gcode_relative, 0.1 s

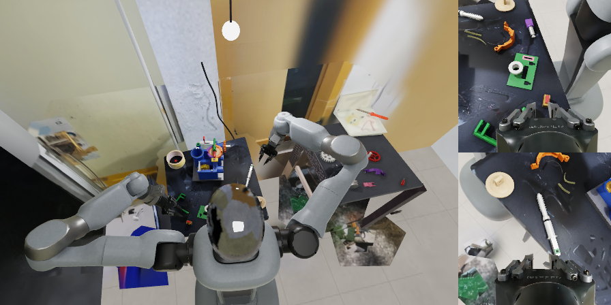R 488 -197 89, -14 30 -94, 60 78 16, 27. L 235 238 97, -14 -49 -86, -99 15 8, 23. Camera -173 16 1247, 54 -3 -84, -8 -100 -2

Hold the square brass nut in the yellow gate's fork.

T1 G91 G1 X0.5 Y5.6 Z-0.8 A-0.2 B0.0 C1.1 S25.5
T2 G91 G1 X-2.2 Y-1.4 Z0.2 A0.7 B-0.2 C-0.7 S22.2
